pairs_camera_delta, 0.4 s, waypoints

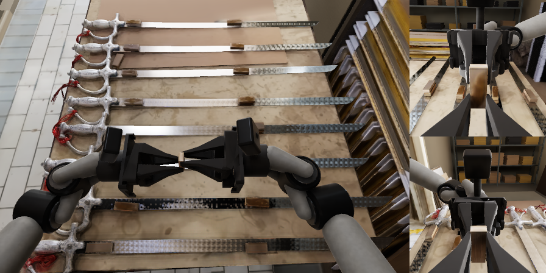R -30 39 441, -100 -1 -3, 0 -89 46, 14. L -50 51 464, 100 -1 -1, 1 89 -46, 15. Camera 552, 0 -45 -89

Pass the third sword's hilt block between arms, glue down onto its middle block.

R: position x=+1 y=+0 z=+0 rotation rx=+0.2 ry=+0.4 rz=-0.4 grip=-6 | L: rotation rx=+0.0 ry=+0.0 rz=-0.1 grip=+16
